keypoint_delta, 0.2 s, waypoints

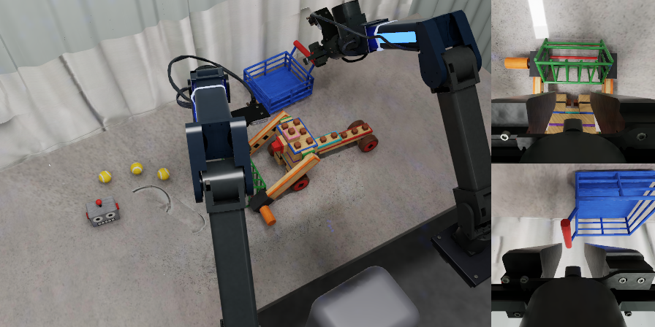R 188 880 1005, -35 73 59, -86 0 -51, 32. L -27 879 676, 26 96 12, -44 1 90, 41. Camera 1037, 0 81 59, 100 1 0

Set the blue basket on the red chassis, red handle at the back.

R500509509492498500501498504 L499493501499500504501500495
